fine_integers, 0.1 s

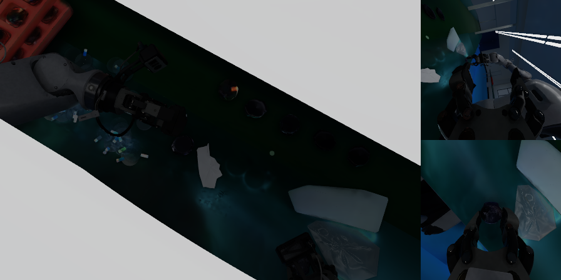R 286 -272 41, 24 37 -90, 83 -55 -1, 43. L 393 84 226, 15 -98 12, -16 9 98, 80. Camera 249 -72 933, 20 11 -97, 51 -86 0
28630,-27214,4137,-25252,-13493,-5820,4344,39284,8418,22590,14578,90,2407,8015

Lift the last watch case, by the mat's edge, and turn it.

28944,-26391,6347,-24444,-13494,-6755,2960,39297,8440,22593,14580,86,2408,8121
